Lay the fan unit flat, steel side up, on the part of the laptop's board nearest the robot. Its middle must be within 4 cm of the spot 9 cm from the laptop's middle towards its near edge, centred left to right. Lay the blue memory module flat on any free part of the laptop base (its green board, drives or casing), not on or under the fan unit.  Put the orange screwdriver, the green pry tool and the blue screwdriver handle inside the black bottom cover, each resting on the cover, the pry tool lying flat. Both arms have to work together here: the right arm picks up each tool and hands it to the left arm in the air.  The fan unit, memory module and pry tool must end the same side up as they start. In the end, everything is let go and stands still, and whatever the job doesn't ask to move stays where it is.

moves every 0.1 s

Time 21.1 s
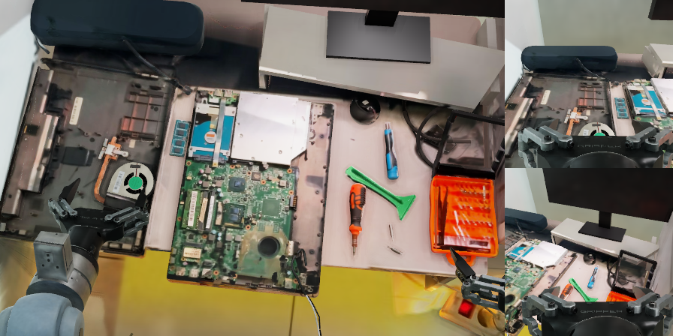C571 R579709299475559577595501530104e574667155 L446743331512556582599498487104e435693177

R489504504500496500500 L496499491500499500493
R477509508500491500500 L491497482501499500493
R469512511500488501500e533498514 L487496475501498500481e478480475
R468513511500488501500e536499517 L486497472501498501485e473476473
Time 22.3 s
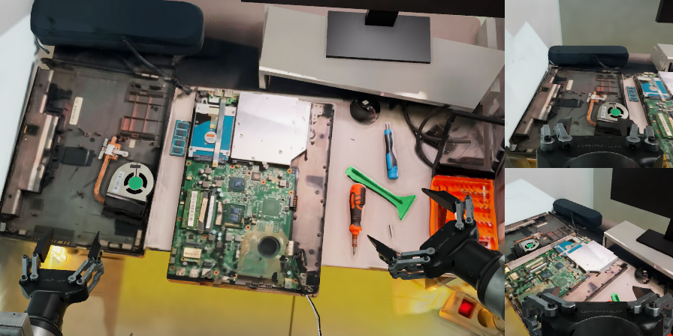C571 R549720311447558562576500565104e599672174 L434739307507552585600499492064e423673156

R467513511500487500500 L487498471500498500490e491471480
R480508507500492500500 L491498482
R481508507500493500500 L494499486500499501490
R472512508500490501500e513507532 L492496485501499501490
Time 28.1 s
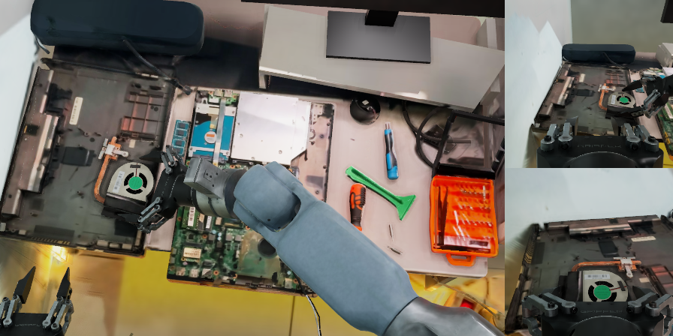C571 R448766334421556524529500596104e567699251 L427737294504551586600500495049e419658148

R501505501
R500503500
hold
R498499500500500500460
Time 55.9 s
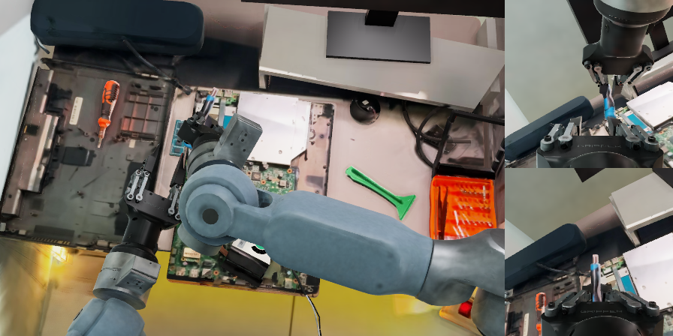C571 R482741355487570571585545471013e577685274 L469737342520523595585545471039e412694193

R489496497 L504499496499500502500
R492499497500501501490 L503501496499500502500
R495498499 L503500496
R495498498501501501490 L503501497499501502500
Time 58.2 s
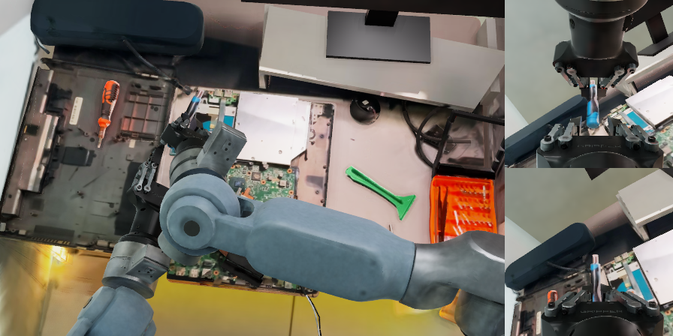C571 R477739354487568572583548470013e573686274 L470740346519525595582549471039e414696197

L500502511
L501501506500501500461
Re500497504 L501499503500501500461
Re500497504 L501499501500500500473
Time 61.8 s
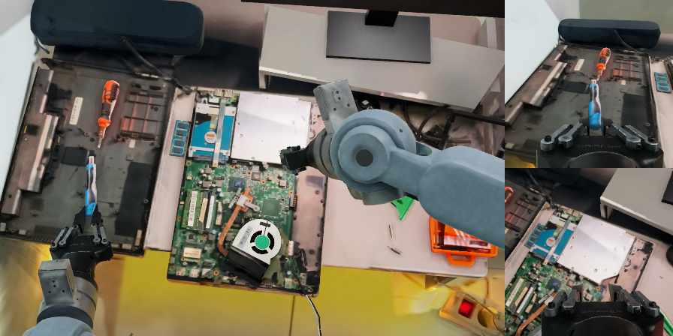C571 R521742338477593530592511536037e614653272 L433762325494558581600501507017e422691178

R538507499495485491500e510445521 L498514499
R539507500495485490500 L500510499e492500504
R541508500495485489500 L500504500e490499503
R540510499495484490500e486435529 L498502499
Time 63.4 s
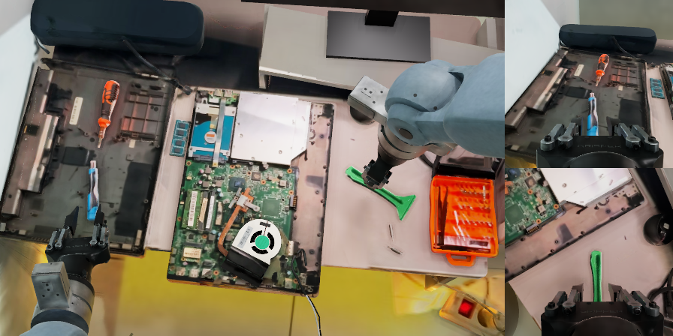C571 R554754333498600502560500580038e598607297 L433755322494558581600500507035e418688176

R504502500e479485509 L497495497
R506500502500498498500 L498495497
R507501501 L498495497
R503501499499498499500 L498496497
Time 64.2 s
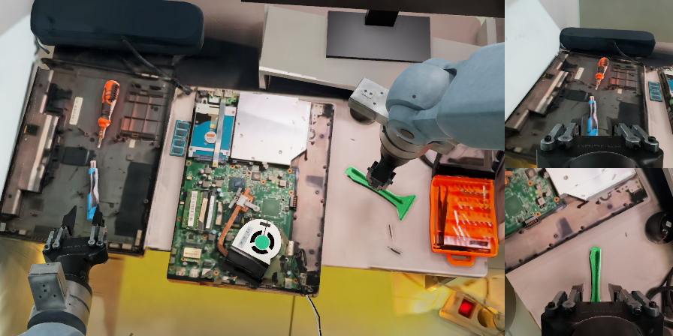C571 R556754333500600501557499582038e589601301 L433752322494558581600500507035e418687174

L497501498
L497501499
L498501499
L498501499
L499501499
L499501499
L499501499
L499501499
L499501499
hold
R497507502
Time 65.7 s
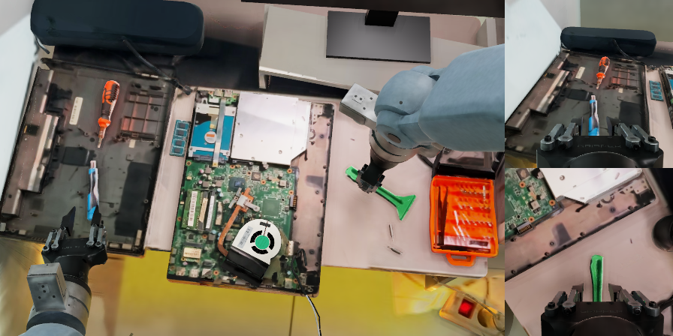C571 R553763335499600500558500582038e584608304 L433753321494559581600500507035e418687174

R500515502
R502510500
R500506499
R499502501e491499503
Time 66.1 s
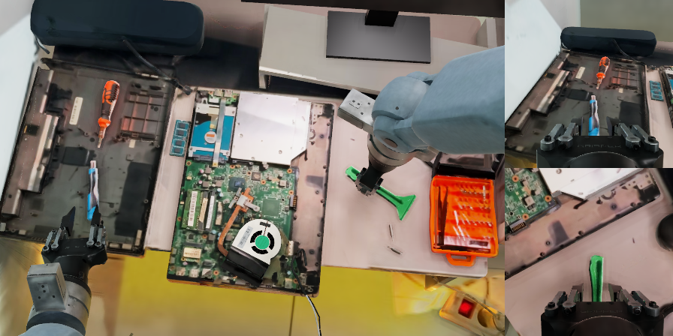C571 R554766335500600500558500582038e581610306 L433753321494559581600500507035e418687174

R499501501e491497502
R499501501501500500463
R499501500500500500463
R499501498500500500474
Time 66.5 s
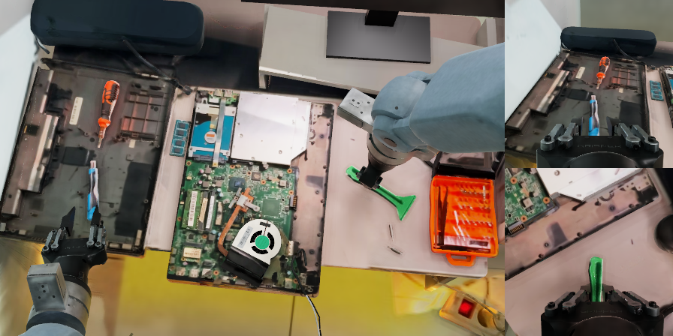C571 R554766335500600501558499581017e579609306 L433753321494559581600500507035e417687174

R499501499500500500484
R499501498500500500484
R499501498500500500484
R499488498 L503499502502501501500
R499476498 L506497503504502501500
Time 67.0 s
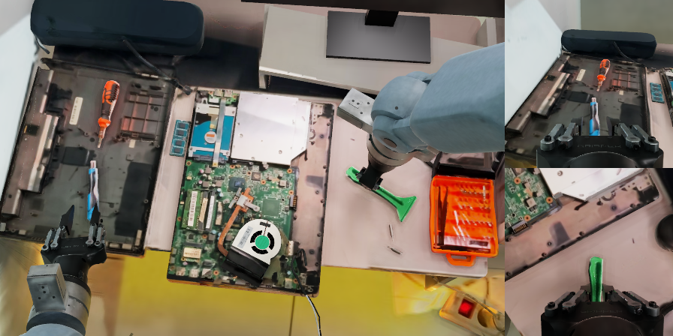C571 R553764335500600501558499581017e579607306 L433752322494557582600501507035e417687174

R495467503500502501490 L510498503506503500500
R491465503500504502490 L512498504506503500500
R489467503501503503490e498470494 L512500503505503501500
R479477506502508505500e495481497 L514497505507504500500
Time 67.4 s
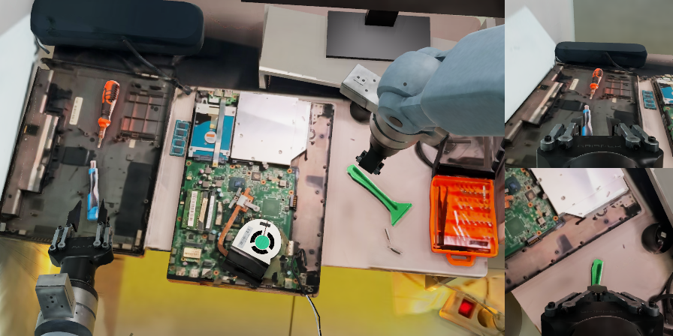C571 R550751336497600502564501577000e581597303 L436750324497548587600501503035e417686174

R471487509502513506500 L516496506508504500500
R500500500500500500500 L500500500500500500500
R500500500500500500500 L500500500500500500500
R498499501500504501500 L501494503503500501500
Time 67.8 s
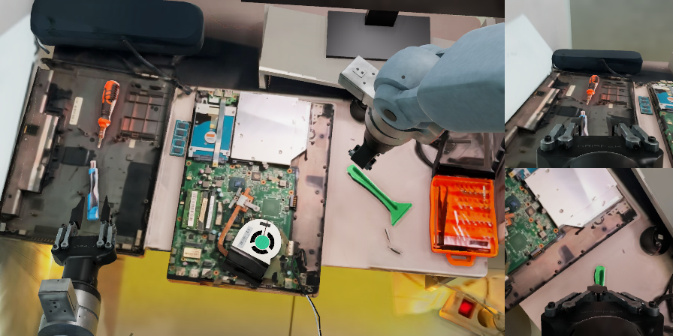C571 R547749337494600503569502572000e581595303 L437749325497545589600501502035e417686174

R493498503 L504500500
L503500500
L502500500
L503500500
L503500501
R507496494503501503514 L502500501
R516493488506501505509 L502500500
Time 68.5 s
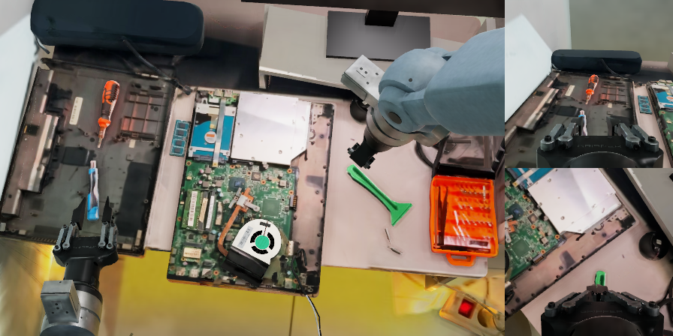C571 R548748337490599507570502572005e585595301 L438750325497544590600501502035e417687174

R523498481507502506522 L502499501
R519503481507501507516 L502499501
R517505482506501506511 L502499501
R513503488505501505500 L502499501
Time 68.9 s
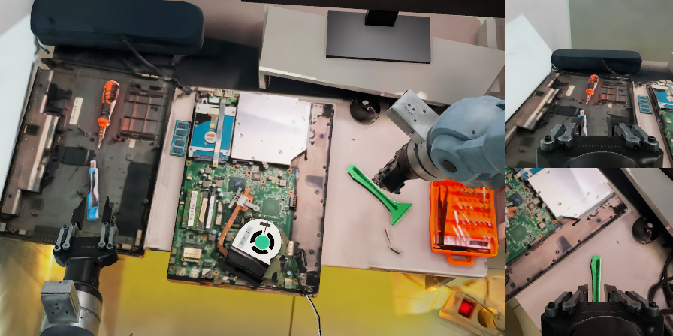C571 R555749331482597518571500571023e597594294 L438750325497545590600501502035e417687174

R508505491504501504511 L502499501
R506507495503501503511 L502499501
R504508494501500502507 L502499501
R504507496501500501500
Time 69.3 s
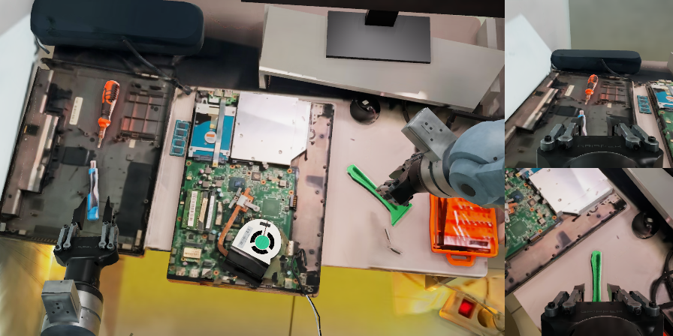C571 R557751329478595522571500570033e602597292 L438750325498545590600501502035e417687174

R503506497502501501500e509508496
R504506497502501501500e510508495
R502505496501500502500
R501504498501500502500
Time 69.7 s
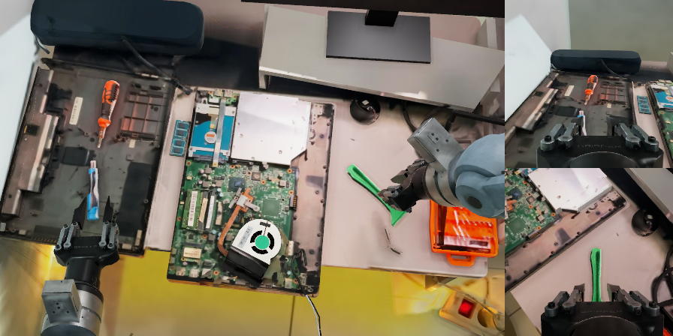C571 R558753329476594525571500570033e605599291 L438750325498544590600501502035e417687174

R502502499
R502501499
hold
hold
R500502501
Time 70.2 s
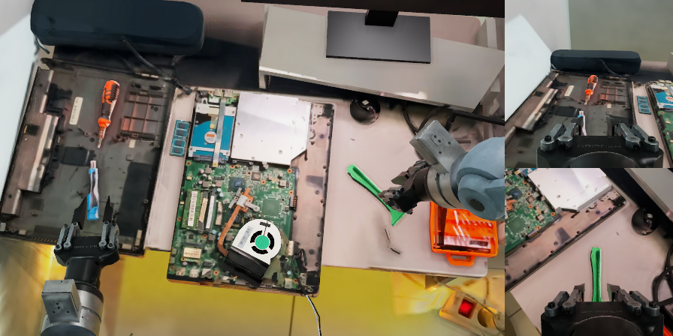C571 R558754328476594525572500570033e605600290 L438750325498544590600501502035e417687174

R498504502
R496505503
R495504504
R496504504
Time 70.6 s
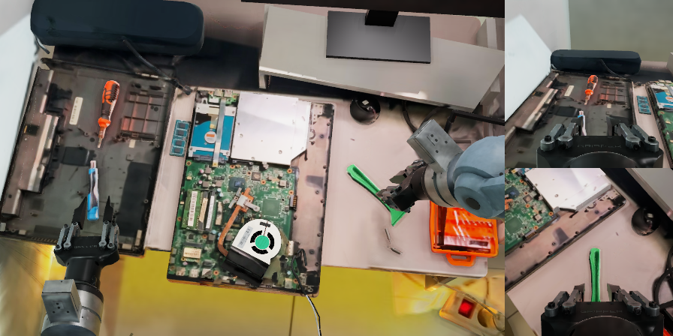C571 R558756329476594525572500570033e604602292 L438750325498544590600501502035e417687174

R496504503
R495504503
R495504503
R495504504
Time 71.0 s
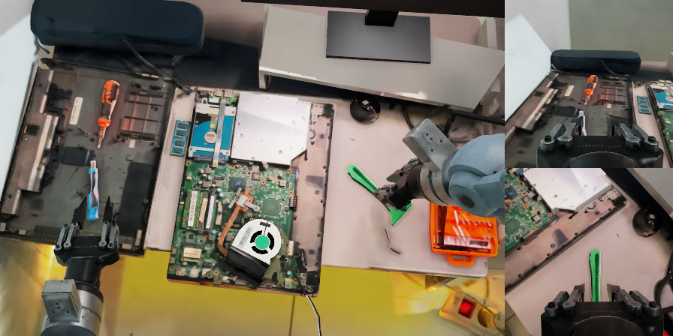C571 R557757331476594525572500570033e603603293 L438750325498544590600501502035e417687174

R495504504
R495504503
R495504503501501500500
R495504503
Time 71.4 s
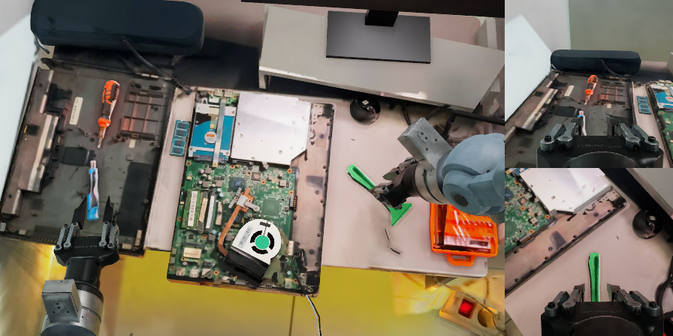C571 R556759332476594526572499569033e602605294 L438750325498544590600501502035e417687174

R495505502
R496503503
R497503503
R496504503
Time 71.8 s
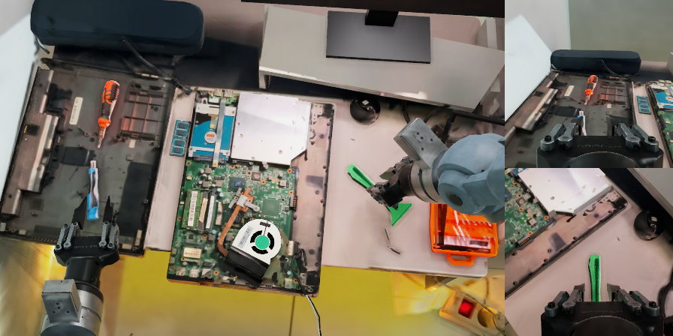C571 R555761333476594526572499569033e601606295 L438750325498544590600501502035e417687174

R496506502
R496505503
R497503502
R496503502
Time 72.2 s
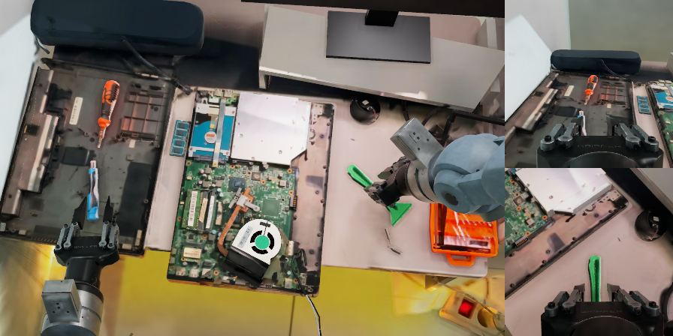C571 R554762333476594526572499569033e600608296 L438750325498544590600501502035e417687174

R496505502
R496506503e501508500
R496505502e501507500
R498505502
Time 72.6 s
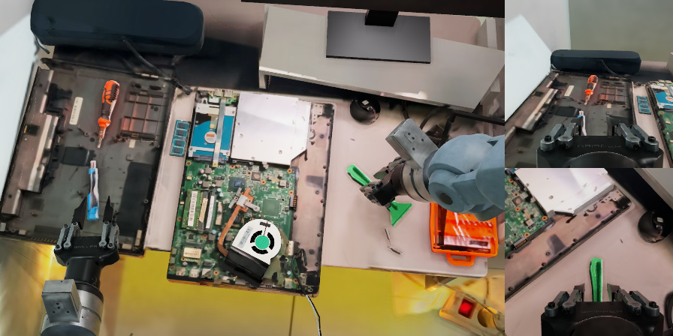C571 R553765334476594526572499569033e600611296 L438750325498544590600501502035e417687174

R499505502
R498504501
R497502501
R497502500
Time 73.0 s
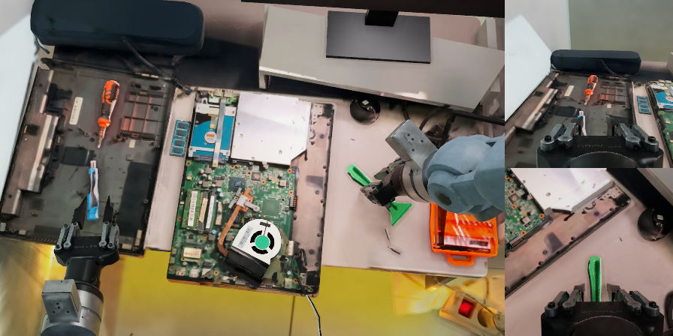C571 R553766334476594526572499569033e600612296 L438750325498544590600501502035e417687174

R497502500
R497503500
R498503501
R500500500
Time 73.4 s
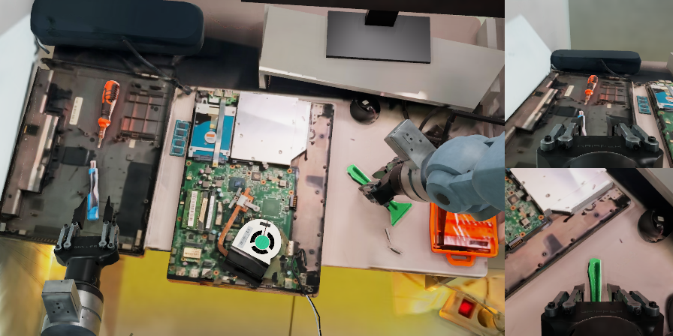C571 R553766335476593527572499569033e599613297 L438750325498544590600501502035e417687174

R500500500
hold
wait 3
R500500498
R500500497
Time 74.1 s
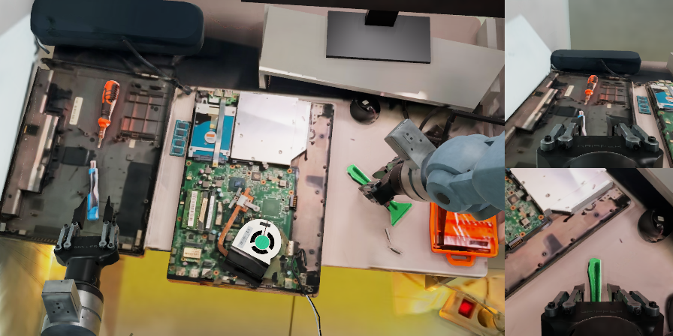C571 R553766335476594526572499569033e599612297 L438750325498544590600501502035e417687174

R500500497499500500467
R500500498499500500467
R500500499500500500478
R500499500500500500484
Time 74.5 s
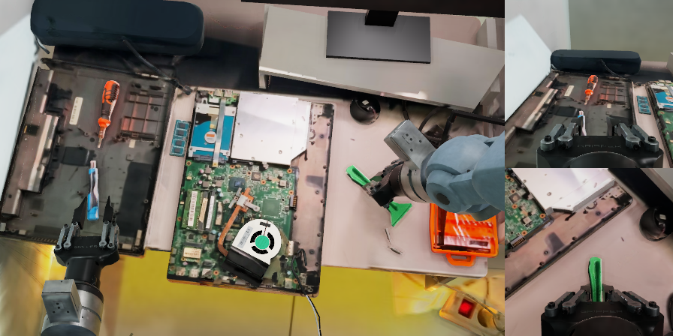C571 R553766334476594525572500569017e600612296 L438750325498544590600501502035e417687174

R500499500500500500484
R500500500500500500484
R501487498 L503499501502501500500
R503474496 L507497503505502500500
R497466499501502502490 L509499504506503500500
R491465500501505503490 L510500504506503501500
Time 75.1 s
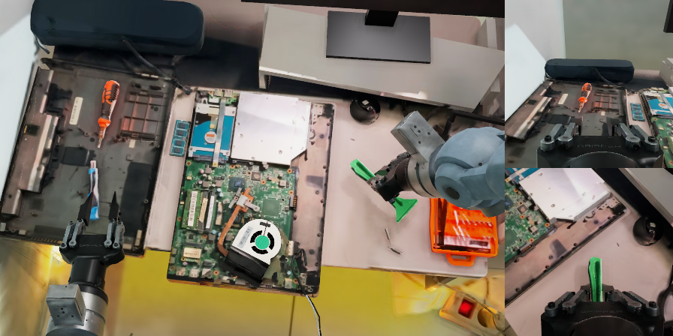C571 R553757334476593526574500567017e603605293 L441747326501537593600501499035e418687175

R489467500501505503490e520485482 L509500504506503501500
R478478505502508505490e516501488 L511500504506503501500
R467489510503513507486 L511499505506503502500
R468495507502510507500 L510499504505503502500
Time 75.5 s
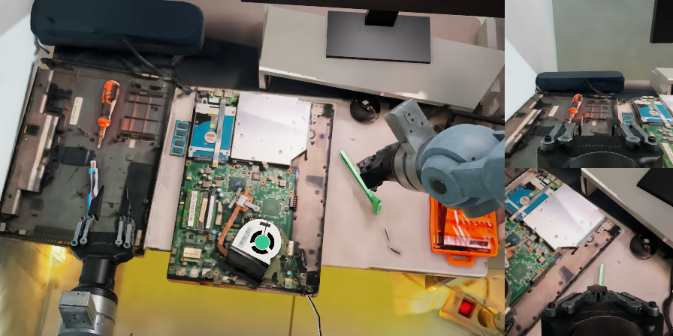C571 R545749337474591533583503556000e607604290 L446746329504528596600503495035e418688176

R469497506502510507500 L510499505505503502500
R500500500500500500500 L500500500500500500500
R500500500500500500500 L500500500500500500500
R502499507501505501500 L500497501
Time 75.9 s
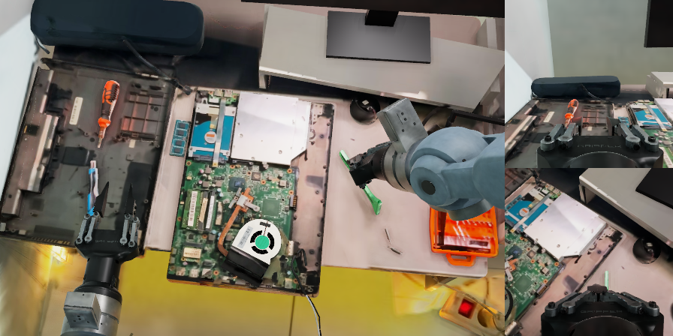C571 R542749338474590535586505551000e607606290 L448745329506525597600504493035e418689177

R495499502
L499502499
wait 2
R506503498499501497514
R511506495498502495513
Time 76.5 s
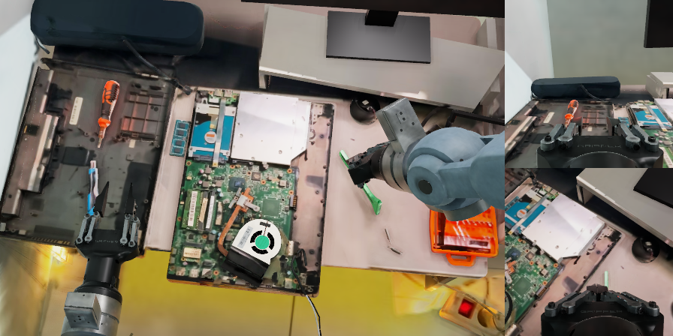C571 R543749338476590535587504549006e607607291 L448745329506525597600504493035e418689177

R510506494497501495511
R509505494497501496517
R508504497499501497515
R507503498499501497511
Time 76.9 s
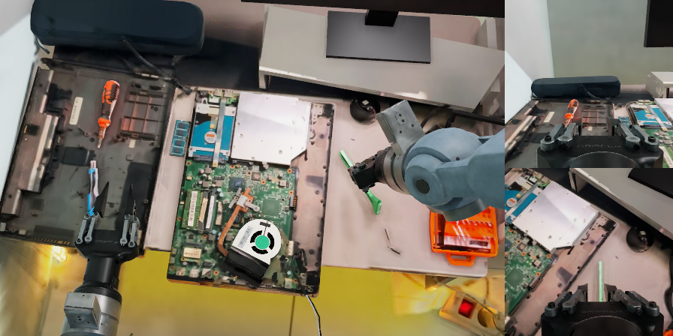C571 R546751336481593532588501548025e606606291 L448745329506525597600504493035e418689177

R506504497
R505503498499500498500
R506504497499501497500
R506503497499501497500
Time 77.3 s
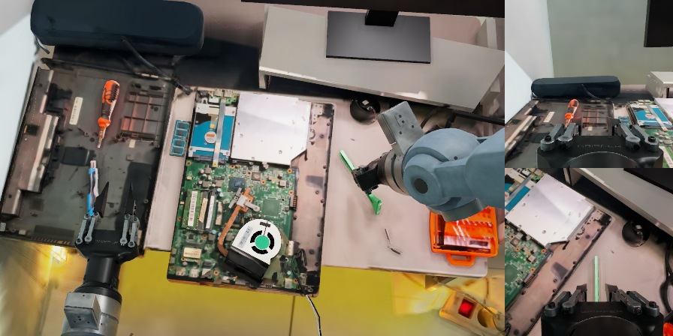C571 R548752335484594531589499547027e605606292 L448745329506525597600504493035e418689177

R503502497e502503499
R501501498e503503498
hold
hold
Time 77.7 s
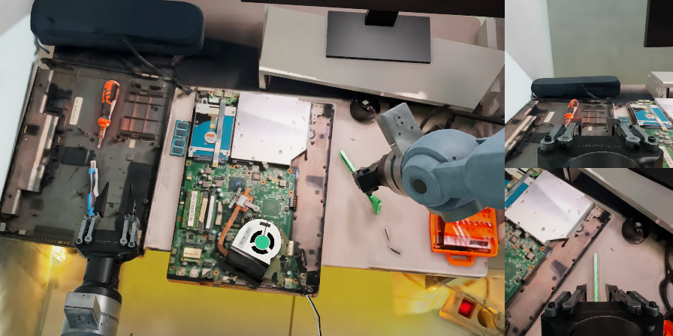C571 R549753335485594531589499547027e605607292 L448745329506525597600504493035e418689177

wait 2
R498505504
R496510509
R493514512
R493515512
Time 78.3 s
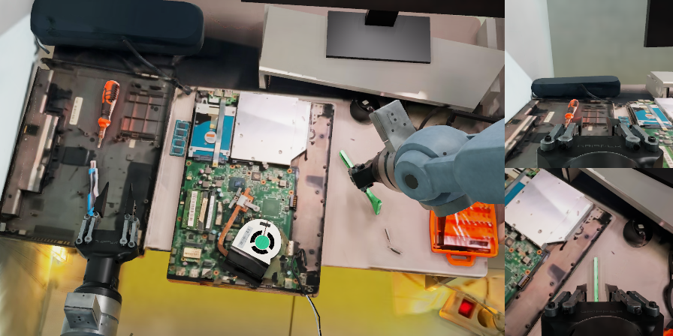C571 R547757338485594531588499547027e603610294 L448745329506525597600504493035e418689177

R495512509500500501500
R497510507
R497509506
R496508504
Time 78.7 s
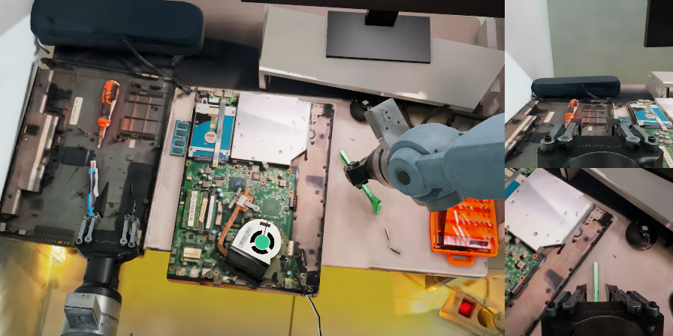C571 R546761340485594530588499547027e601614296 L448745329506525597600504493035e418689177

R497507504
R498504503e501506500
R498503502e501506499
R499504502
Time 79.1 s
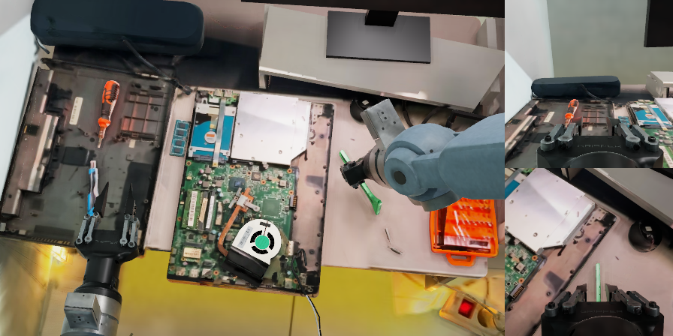C571 R545763341484594530588500547027e600616296 L448745329506525597600504493035e418689177

R500505503
R499504503
R497503503
R497502502
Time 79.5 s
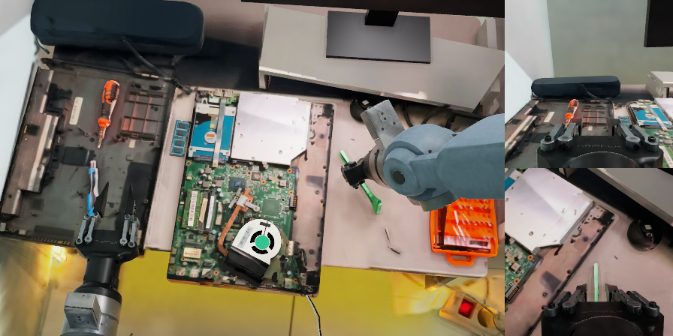C571 R546765341485594530589499546027e600617297 L448745329506525597600504493035e418689177

R498501501
R498500501500500500473
R498500501500500500473
R498500501500500500483
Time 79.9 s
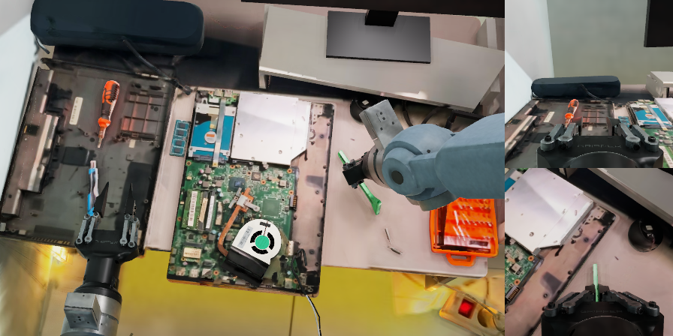C571 R545765341485594530589500546005e600617297 L448745329506525597600504493035e418689177

hold
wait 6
R500490500
R500481500
R497471501501502504496
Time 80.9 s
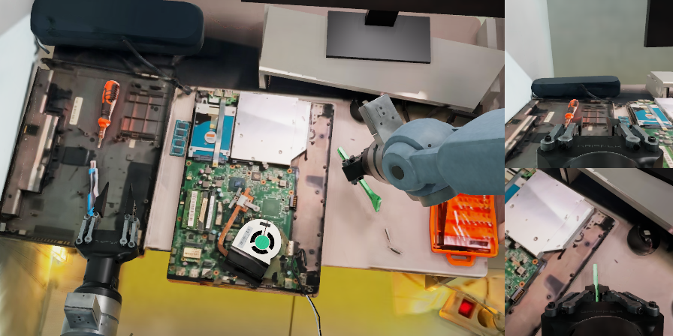C571 R545760342484594531589500546005e601615295 L448745329506525597600504493035e418689177

R494466499501503507496
R493470499500503507496
R486474499501505511496e526499480
R482476499502508516496e531507475
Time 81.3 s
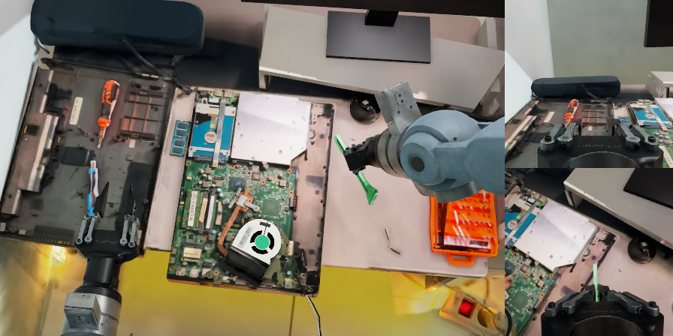C571 R541748342474590534591511540005e610611289 L448745329506525597600504493036e418689177

R482480497502509518496
R481483497502508518496
R481485496502508518496 L506497500499502499500
R482486496501509517496 L512494499498503499500
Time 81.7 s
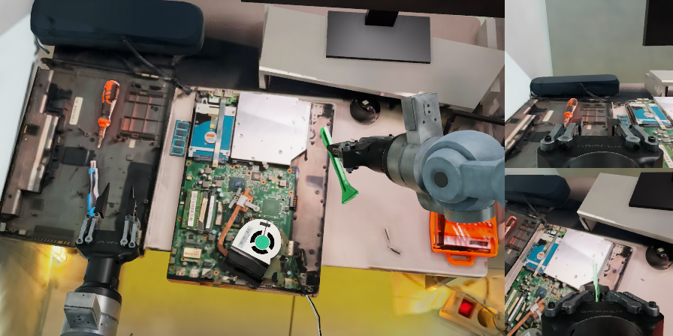C571 R533742342456580542590533530006e618615280 L449745329507527596600504492035e418689177

R483486497501508517496 L520488499498505498500
R482485498502508518496e515519481 L526486499497507496500
R484486498502509517496e514521482 L527485499497507496500
R483486496501509518496 L528484499497507497500
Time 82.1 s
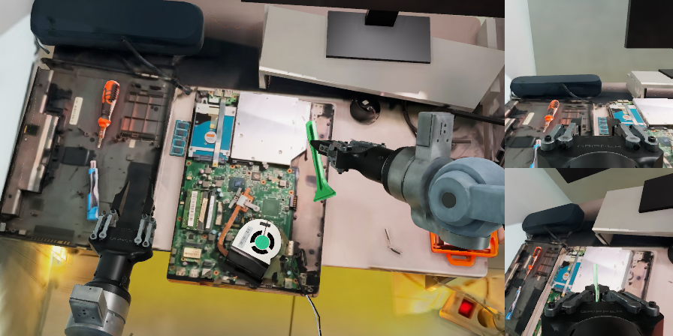C571 R525736342444565551581554521006e623622274 L458741328516531594599500483036e415688177

R481486497502508518496 L528484499497507496500
R482489497502508517496 L528483499497507496500
R481491496501508517496 L527484499497507496500
R481491496501509517496 L528482500497508496500
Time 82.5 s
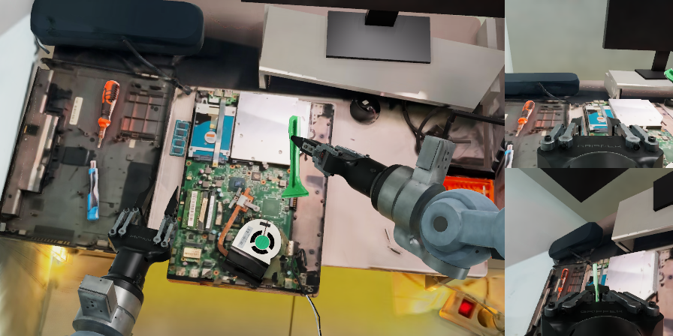C571 R517731341436547561567573514006e623630272 L469737326527536589596494473035e413687178

R479493496502508517496 L527482501498507497500
R478495496502508517496e495536494 L527482501498507497500
R479497496502508517496e493541492 L528484500497507496500
R481498496501508516496 L526483501498507496500
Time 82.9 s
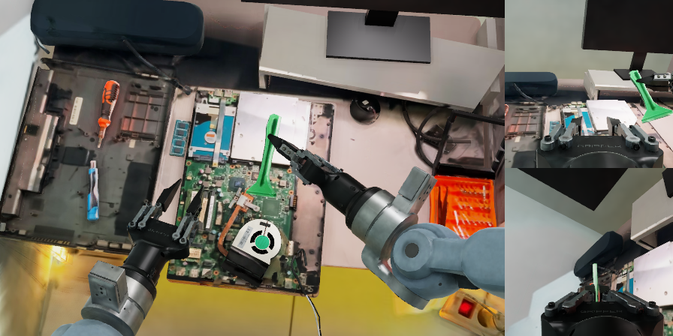C571 R508728340435528570548587510006e621643270 L479732325537539584593489465036e412688180

R488501497500505510496 L517487501499505497500
R490500499501504508496 L513489501499504498500
R491499501502505509496e494527489 L514490500498504498500
R489501497501504508496e494528487 L515489500499503498500
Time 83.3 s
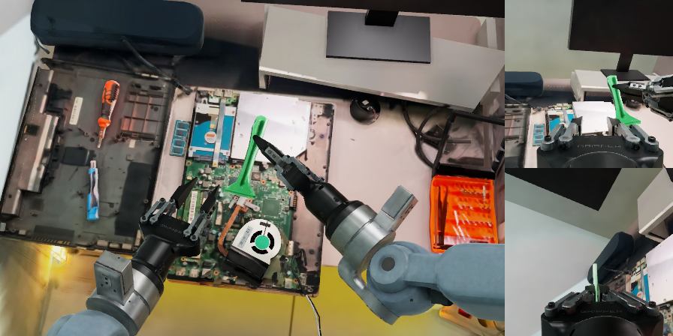C571 R503728340436518575537593509006e617653269 L485729325542541581590485460035e412689183

R493501498501504507496 L513490501500503499500
R495499500501502505496 L509493501
R496500500500502503496 L507493501500502499500
R496500501501502503496e498514489 L507495500
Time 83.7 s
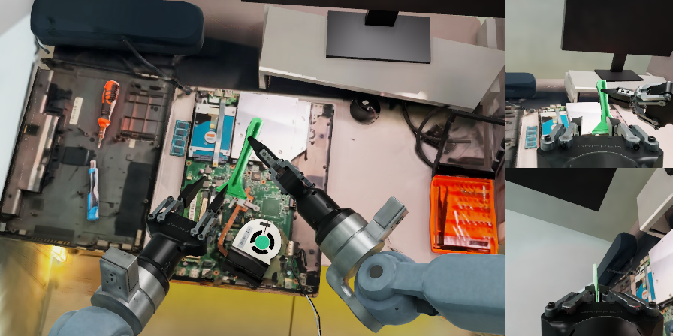C571 R500728340438513577531595509006e615659266 L488727324545541579589484458036e412690184

R494499499501502504496e498517487 L508493501500502498500
R497502499500502504496 L508494501
R496499499500502504496 L507494501499502499500
R497499500500502503496 L506494501
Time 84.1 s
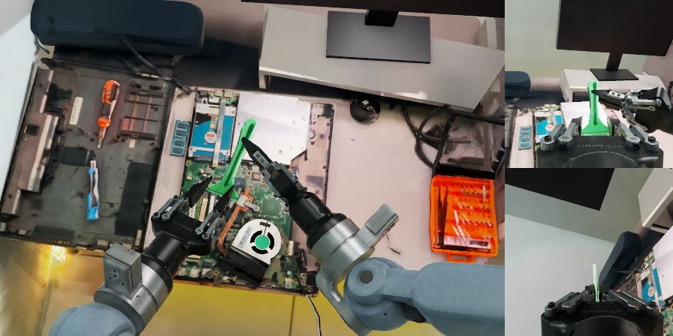C571 R498728339439510579526596508006e614665263 L490726324547542578588483456036e412690185

R498499500e499508492 L504493502
Re501505493 L503496501
L502497501
L502497501
